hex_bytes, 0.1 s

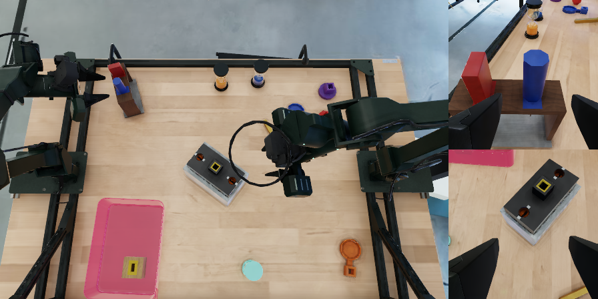R 96 687 194, -59 81 -6, -10 0 100, 54. L -343 784 437, 83 49 25, 29 0 -96, 55. Camera 932, -1 95 31, 100 1 0

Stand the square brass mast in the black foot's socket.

80080080080080080050E7FD7FE80A8008008004E6
